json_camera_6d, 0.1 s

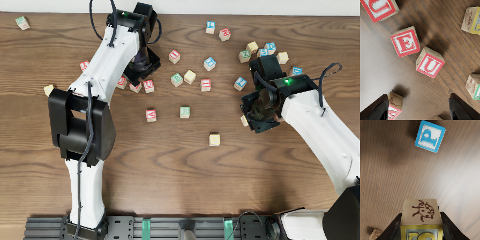R 203 -5 721, -4 21 98, 36 91 -19, 30. L -115 -131 767, -3 29 96, 72 -66 22, 54. Camera 787, 2 -32 -95
{"right": {"position": [0.203, -0.005, 0.721], "rotation": [0.932, -0.344, 0.111, 0.360, 0.914, -0.186], "gripper": 0.030}, "left": {"position": [-0.115, -0.131, 0.767], "rotation": [-0.696, -0.693, 0.189, 0.718, -0.660, 0.222], "gripper": 0.054}}

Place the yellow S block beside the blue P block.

{"right": {"position": [0.189, -0.028, 0.734], "rotation": [0.988, -0.120, 0.096, 0.137, 0.972, -0.193], "gripper": 0.014}, "left": {"position": [-0.141, -0.148, 0.772], "rotation": [-0.830, -0.539, 0.146, 0.558, -0.787, 0.262], "gripper": 0.054}}
